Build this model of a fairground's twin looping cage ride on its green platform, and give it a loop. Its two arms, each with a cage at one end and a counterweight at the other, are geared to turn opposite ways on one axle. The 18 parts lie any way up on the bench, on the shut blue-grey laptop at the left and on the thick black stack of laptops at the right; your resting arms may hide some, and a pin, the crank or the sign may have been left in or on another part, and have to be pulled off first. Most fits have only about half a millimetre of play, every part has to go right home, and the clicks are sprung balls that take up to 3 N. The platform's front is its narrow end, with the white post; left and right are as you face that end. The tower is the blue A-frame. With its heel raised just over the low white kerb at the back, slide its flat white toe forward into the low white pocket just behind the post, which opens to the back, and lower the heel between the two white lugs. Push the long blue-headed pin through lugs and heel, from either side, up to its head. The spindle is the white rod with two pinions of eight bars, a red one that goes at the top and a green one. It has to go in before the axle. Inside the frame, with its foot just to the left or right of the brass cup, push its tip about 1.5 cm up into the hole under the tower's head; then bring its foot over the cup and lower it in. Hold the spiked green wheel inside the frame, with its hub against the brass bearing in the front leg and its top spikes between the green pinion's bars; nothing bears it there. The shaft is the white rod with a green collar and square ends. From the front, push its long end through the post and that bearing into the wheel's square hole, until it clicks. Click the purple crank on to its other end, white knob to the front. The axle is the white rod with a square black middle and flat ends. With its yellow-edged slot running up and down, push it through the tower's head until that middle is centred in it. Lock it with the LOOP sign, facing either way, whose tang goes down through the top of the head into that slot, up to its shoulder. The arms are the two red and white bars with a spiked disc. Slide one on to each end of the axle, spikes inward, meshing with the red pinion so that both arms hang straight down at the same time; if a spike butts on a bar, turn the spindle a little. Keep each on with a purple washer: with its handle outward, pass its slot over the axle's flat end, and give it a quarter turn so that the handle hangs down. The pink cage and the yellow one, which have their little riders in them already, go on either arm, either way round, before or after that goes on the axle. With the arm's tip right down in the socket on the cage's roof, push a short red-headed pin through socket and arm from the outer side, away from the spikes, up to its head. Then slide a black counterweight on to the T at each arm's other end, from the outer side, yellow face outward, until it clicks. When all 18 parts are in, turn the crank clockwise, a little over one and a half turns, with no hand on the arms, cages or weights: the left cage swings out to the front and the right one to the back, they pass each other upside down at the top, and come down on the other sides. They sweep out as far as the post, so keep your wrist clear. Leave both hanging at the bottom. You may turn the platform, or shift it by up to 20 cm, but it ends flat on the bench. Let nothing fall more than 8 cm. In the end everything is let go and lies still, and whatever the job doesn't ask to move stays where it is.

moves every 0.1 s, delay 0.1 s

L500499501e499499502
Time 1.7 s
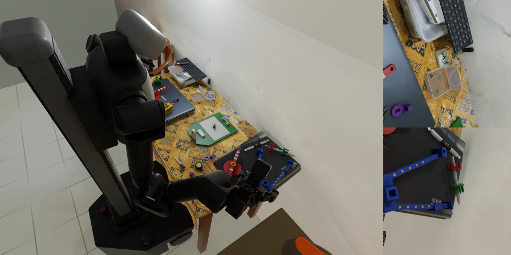C548 R568697357554559560575498434093e461690345 L443698542581558505508498400093e360678465

L500495504502502502500e494496509
L500490509504503504500e489491518
L501485513507505505500e484486526
L503480514508507507500e481480534
L506477514509509508500e480474542
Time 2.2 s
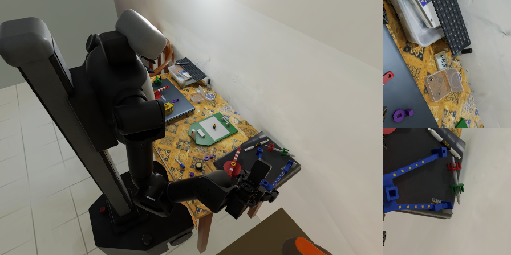C548 R568697357554559560575498434093e461690345 L444693547577563504501505400093e356672475

L512474512511511509500e481468548
L517474509511513510500e485463552
L523473503511514511500e491458556
L528475498511515511500e497453557
L533479490510518511500e505451557
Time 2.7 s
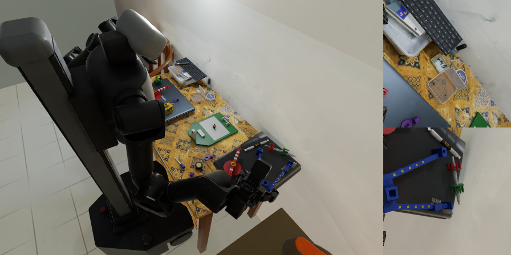C548 R568697357554559560575498434093e461690345 L454679550567575500477521405093e351654499

L535484483509519511500e514450555
L537489476509518511500e522451552
L536494470508518511500e530453548
L534498464507519511500e536456543
L531503462506519510500e540461537
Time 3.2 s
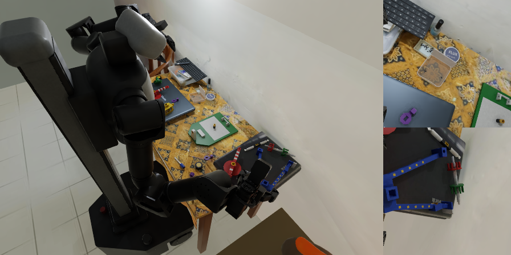C548 R568697357554559560575498434093e461690345 L472675537550586493444526421093e361632524

L527506460505518509500e541467531
L521508462504515509500e541473524
L516508465503513507500e538478519
L512508470502511506500e531483513
L508507477502508505500e524489509
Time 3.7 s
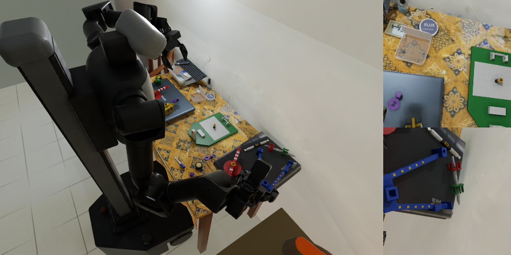C548 R568697357554559560575498434093e461690345 L482678519535593487423521440093e378618536

L505504487501505502500e515494505
L502502494e505498501
hold
hold
hold
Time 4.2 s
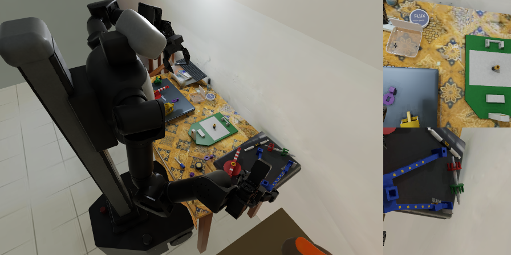C548 R568697357554559560575498434093e461690345 L483679515533593486420520444093e382616537

hold
L491503500499499502500e494502498
L467511500495497507500e477509492
L436520501491494512500e455515481
L415523500489492516500e441513471
L406519497490491519500e440505464
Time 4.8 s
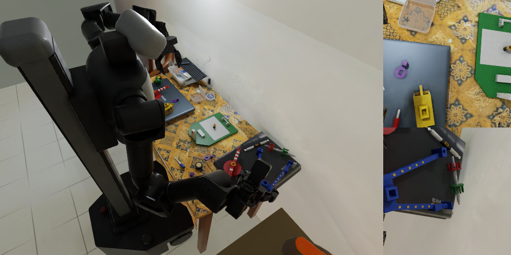C548 R568697357554559560575498434093e461690345 L460686515519596477422501438093e370619532

L417511496493492517500e451498465
L445505496496494511500e468495474
L476502499499497505500e486496488
L494500500
hold
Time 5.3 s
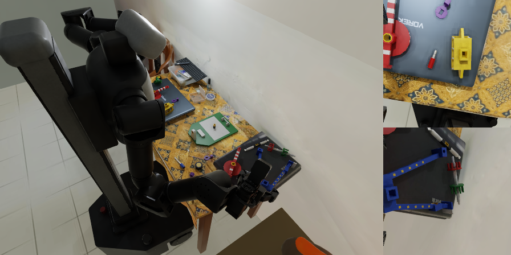C548 R568697357554559560575498434093e461690345 L437688514505596472428484432093e353620520

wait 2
L495499517502492500500e494500494
L481494558506473500500e482501482
L454486599510452500500e470503467
L425479611512441499500e466504458
L412478591510444499500e470504458
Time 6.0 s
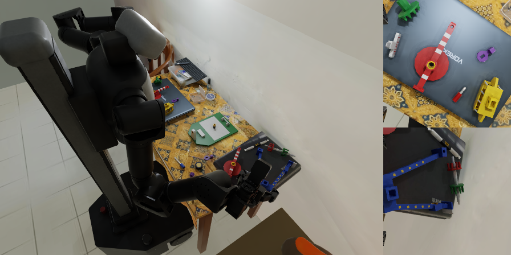C548 R568697357554559560575498434093e461690345 L420684546515598490477494403093e347620512

L430484554506461499500e481503470
L469493520502484499500e492502486
L493499504500497499500
hold
hold
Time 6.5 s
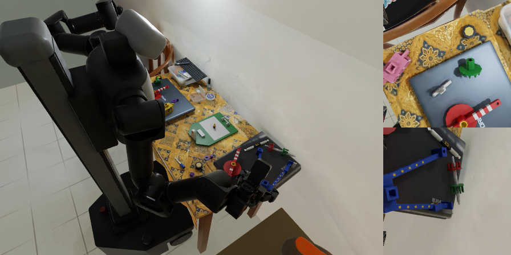C548 R568697357554559560575498434093e461690344 L403680559517598501510499400093e340621503

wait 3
R501498500499499500500e501499497
R504493500497497498500e505497490
R508487501494493497500e510493480
R511483502491489496500e516488470
R512478503489486496500e521482462
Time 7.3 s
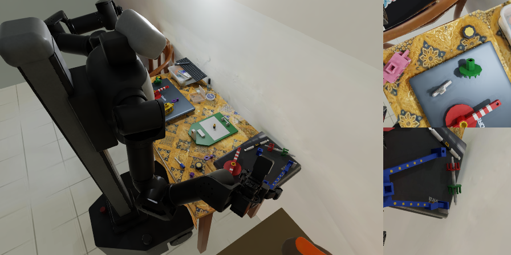C548 R571692358551562560581490442093e466686336 L402680560518598501510499401093e340621503

R511477504486485496500e524476457
R510476506484483496500e526469454
R508478507482481497500e528462454
R506480506481481499500e530455456
R503483506481482500500e529450461
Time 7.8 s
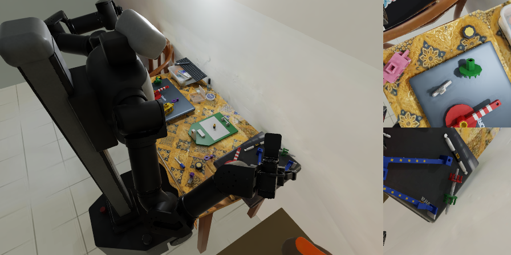C548 R575679361537575555593473475093e478669316 L402680560518598501510499401093e340621503

R501486504480483501500e527447466
R499489502480484502500e526445472
R497491500481486503500e523446479
R497494497483488503500e519449485
R496495496485490503500e516454490
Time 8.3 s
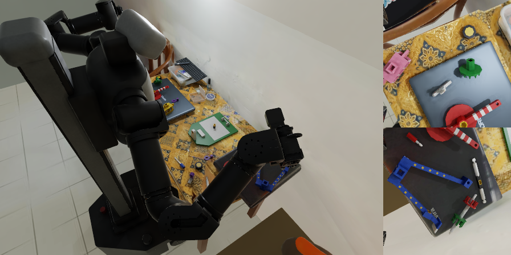C548 R575673362522591535596473511093e491645302 L402680560518598501510499401093e340621503

R497497496487493503500e513462494
R498498497490495502500e510471497
R499499497494497501500e505483499
R500499498e502493499
R499501500
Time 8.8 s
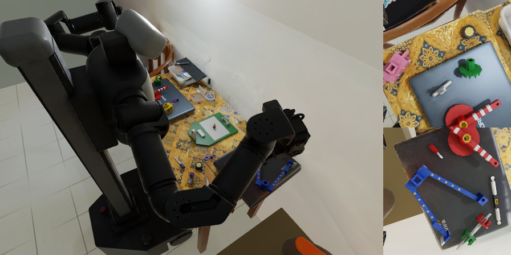C548 R574671361517596523595478522093e496630300 L402680560518598501510499401093e340621503

hold
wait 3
R492500506499496501500e501494499
R471501522494486504500e503478498
R443506539489473507500e510459501
R415516548485464512500e516449508
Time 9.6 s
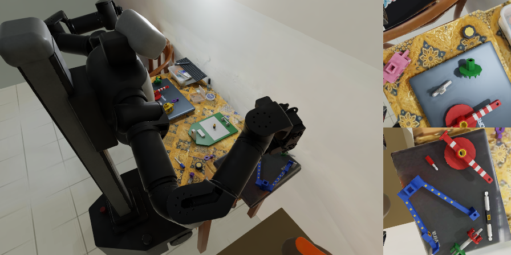C548 R562672370507598519590485541093e498622301 L402680560518598501510499401093e340621503

R397526544484462517500e523451517
R400527530486466518500e524461521
R431518512490478513500e517477517
R470508503496491506500e508491508
R494502501
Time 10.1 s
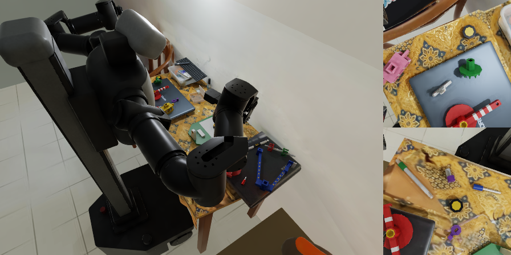C548 R523681383480598496561515578093e506606307 L402680560518598501510499401093e340621503

hold
hold
hold
R510499506501500497500e504494505
R531498524503500491500e515482519
R550496551506498486500e529473538
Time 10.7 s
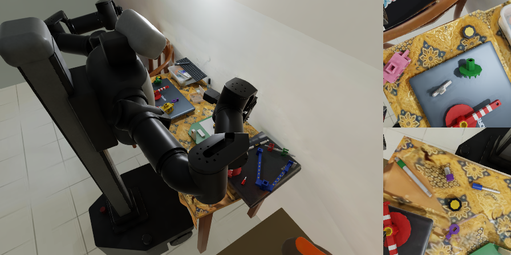C548 R529681387486599499562510578093e510602313 L402680560518598501510499401093e340621503

R555496581510495484500e538474555
R542497603514492486500e539484564
R521498603516491491500e533496560
R505500572511494496500e520502541
R500501531505498499500e509503518
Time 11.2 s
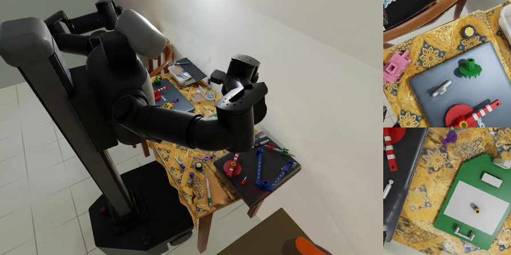C548 R547679428505598520553480582093e523594334 L402680560518598501510499401093e340621503

R500501507
hold
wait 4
R503501500500500499500e500499501
R512504498500500496500e500499500
R526509494499501492500e500500500
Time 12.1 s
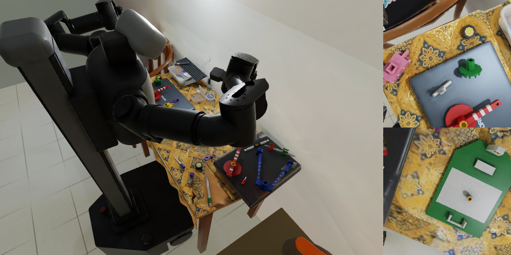C548 R549680433508597523552476582093e525595337 L402680560518598501510499401093e340621503

R538513490499501488500e500500500
R548515486499501485500e499500499
R555516481499501483500e499500498
R561516476498499480500e499500498
R563515471496497478500e499500497
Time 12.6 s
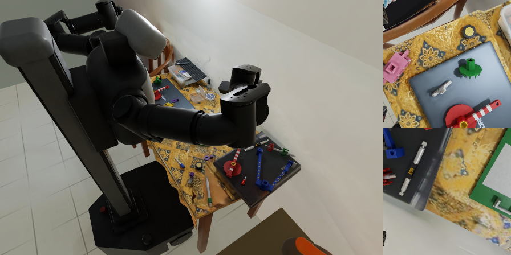C548 R575686426536590523543462582093e525595337 L402680560518598501510499401093e340621503

R563513467495495477500e499500497
R559511465494492477500e498500496
R554510463493489477500e498499496
R546509462491487478500e498499495
R536510461489484480500e497499495
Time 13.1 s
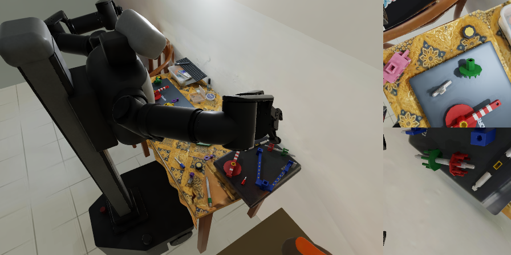C548 R604690411567569525509458591093e524595334 L402680560518598501510499401093e340621503

R525512463488481483500e497499494
R515515463487480486500e496498494
R505519463487479488500e496498494
R495523463486478492500e496498494
R487526462486478495500e496497493
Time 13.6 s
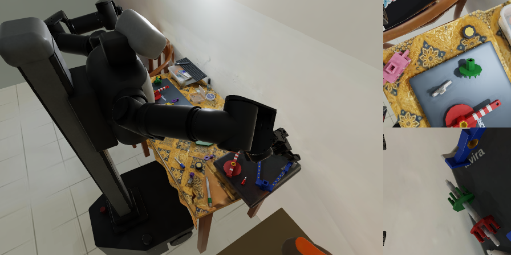C548 R610699395570559541463481591093e522595331 L402680560518598501510499401093e340621503

R482526462486480497500e496497494
R476527461487481500500e496497494
R474525463488483502500e496497495
R476522465489486503500e497497496
R478518471492489503500e497498497
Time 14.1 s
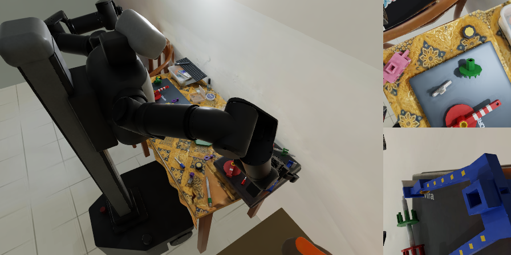C548 R597712378554569549434498575093e520594329 L402680560518598501510499401093e340621503

R484512478494492502500e498498498
R491507486496495501500e499499499
R498501494e499499500
R500499498
hold
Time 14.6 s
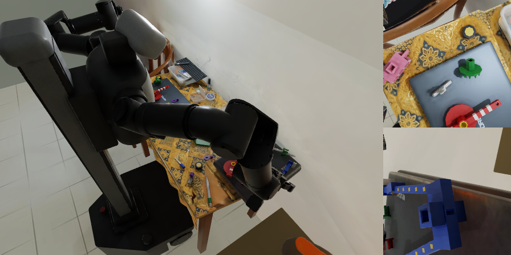C548 R593715372548572549428501570093e520594328 L402680560518598501510499401093e340621503

hold
hold
R501500500500500500460
R501502500500500500460
R501503500500500500460
R501503501500500500460
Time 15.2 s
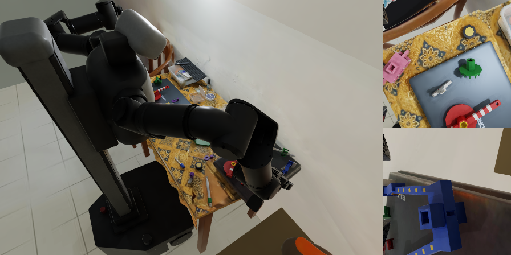C548 R593716372548572549428501569056e520594328 L402680560518598501510499401093e340621503

R502502501500500500471
R502502502500501500481
R502503502500501500492
R501503501
R503506503500500500495
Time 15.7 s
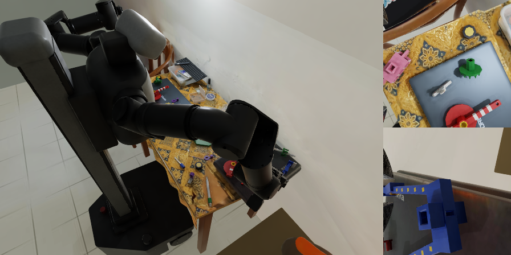C548 R593717373549572549428501570028e521595329 L402680560518598501510499401093e340621503

R506508505500500500495
R506509505
R505508505
R503507504
R503506504
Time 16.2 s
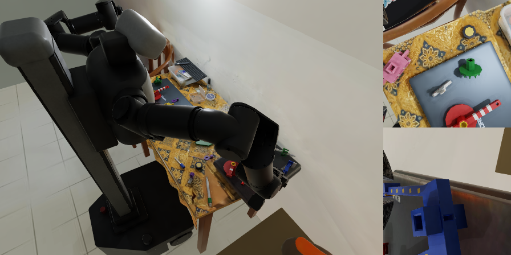C548 R596720375549572549428501570024e523599330 L402680560518598501510499401093e340621503

R503505503
R503505503
R502505503
R502505503
R502504503
